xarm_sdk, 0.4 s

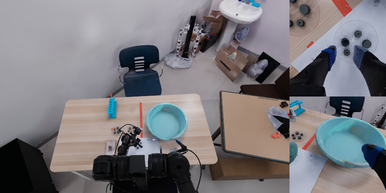R 171 -172 225, 95 27 -18, 30 -95 12, 94. L 259 41 60, 27 -21 -94, -65 -76 -1, 24. Camera -147 -27 1238, 56 -1 -83, -5 -100 -2
right.set_servo_cartesian([171.0, -171.7, 224.7, 147.4, -77.7, 49.3])
right.set_gripper_position(850)
left.set_servo_cartesian([259.0, 40.9, 59.7, -179.4, -19.9, -40.5])
left.set_gripper_position(215)

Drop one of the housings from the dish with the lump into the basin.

left.set_servo_cartesian([257.5, 38.4, 49.1, -179.4, -20.0, -41.0])
left.set_gripper_position(209)
